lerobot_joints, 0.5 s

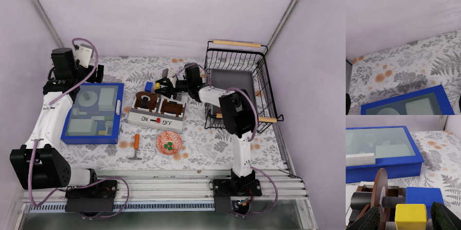R joints 25 122 80 15 -52 -26, 436 37 150, 17 94 -30, 98 -17 4, 43. L joints 3 78 71 -22 6 16, 427 306 307, 88 -7 -47, -18 -97 -19, 94. Camera -165 8 937, 50 -4 -87, -2 -100 4
{"right_j1.pos": 25.1, "right_j2.pos": 122.2, "right_j3.pos": 79.5, "right_j4.pos": 14.7, "right_j5.pos": -51.7, "right_j6.pos": -25.5, "right_grip.pos": 46, "left_j1.pos": 2.9, "left_j2.pos": 78.3, "left_j3.pos": 71.5, "left_j4.pos": -21.5, "left_j5.pos": 6.4, "left_j6.pos": 16.1, "left_grip.pos": 100}

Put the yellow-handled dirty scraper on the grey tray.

{"right_j1.pos": 25.1, "right_j2.pos": 122.6, "right_j3.pos": 80.7, "right_j4.pos": 14.7, "right_j5.pos": -50.4, "right_j6.pos": -25.1, "right_grip.pos": 47, "left_j1.pos": 2.9, "left_j2.pos": 78.3, "left_j3.pos": 71.5, "left_j4.pos": -21.5, "left_j5.pos": 6.4, "left_j6.pos": 16.1, "left_grip.pos": 100}
